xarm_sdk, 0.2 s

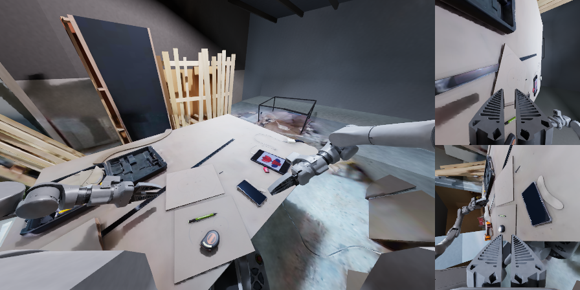R 227 -213 146, -25 83 -50, 14 -48 -86, 23. L 271 334 91, 50 -64 -58, 35 -47 81, 30. Base. Camera -114 28 612, 84 0 -55, 0 -100 -1
right.set_servo_cartesian([227.3, -213.2, 145.6, -120.3, 0.1, 16.6])
right.set_gripper_position(163)
left.set_servo_cartesian([271.4, 333.7, 90.9, 125.5, -0.7, 37.5])
left.set_gripper_position(215)
base.move(0.0, 0.0, 0.0)

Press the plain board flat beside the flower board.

right.set_servo_cartesian([227.0, -213.2, 145.5, -120.3, 0.2, 16.6])
right.set_gripper_position(167)
left.set_servo_cartesian([258.6, 319.7, 82.9, 126.7, -1.1, 37.6])
left.set_gripper_position(135)
base.move(-0.2, 0.0, 0.0)
